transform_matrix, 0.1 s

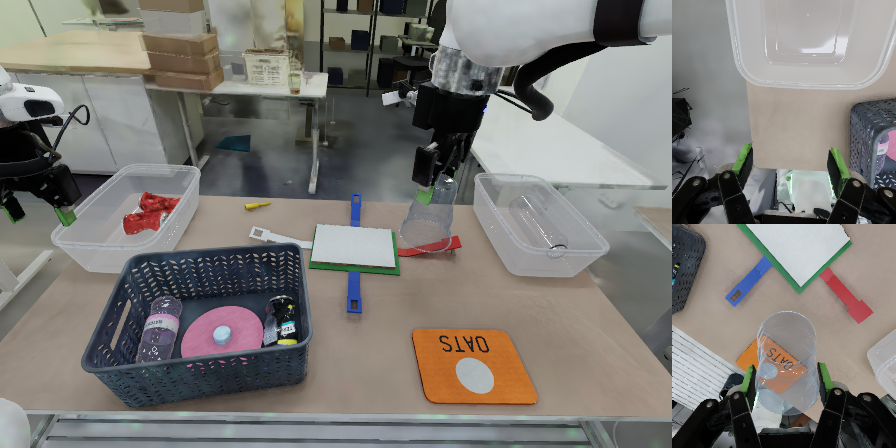R 392 -163 262, 0 0 -100, 71 -70 0, 64. L 359 483 199, -1 0 -100, -2 -100 0, 73. Camera -82 23 555, 79 -4 -61, -1 -100 5
right matrix: 0.700 0.714 -0.002 0.392 0.714 -0.700 0.000 -0.163 -0.001 -0.001 -1.000 0.262; gripper: 0.064
left matrix: 1.000 -0.018 -0.005 0.359 -0.018 -1.000 -0.001 0.483 -0.005 0.001 -1.000 0.199; gripper: 0.073

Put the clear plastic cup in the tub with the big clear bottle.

right matrix: 0.749 0.663 -0.001 0.401 0.663 -0.749 0.000 -0.196 0.000 -0.001 -1.000 0.262
left matrix: 1.000 -0.018 -0.006 0.359 -0.018 -1.000 -0.001 0.483 -0.005 0.001 -1.000 0.199
